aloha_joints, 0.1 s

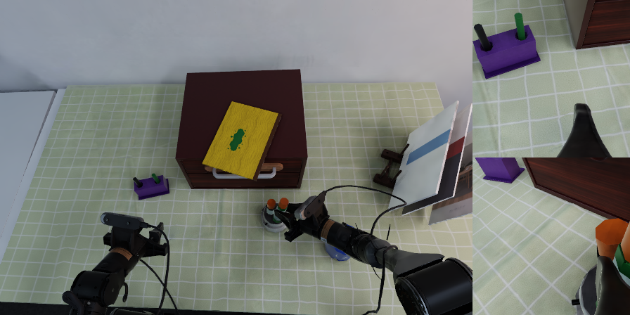R joints 23 97 -29 -45 -49 34, 299 -47 104, 49 76 -42, 73 -62 -28, 24. L joints -5 38 -32 -5 42 3, 211 269 206, 74 -10 -67, -13 -99 1, 44. Camera 3 -11 945, 47 10 -88, 7 -99 -8
[-0.093, 0.657, -0.564, -0.081, 0.729, 0.051, 0.44, 0.393, 1.687, -0.500, -0.787, -0.854, 0.601, 0.24]

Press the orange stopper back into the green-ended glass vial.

[-0.068, 0.664, -0.567, -0.098, 0.726, 0.089, 0.44, 0.394, 1.692, -0.487, -0.778, -0.851, 0.583, 0.00]
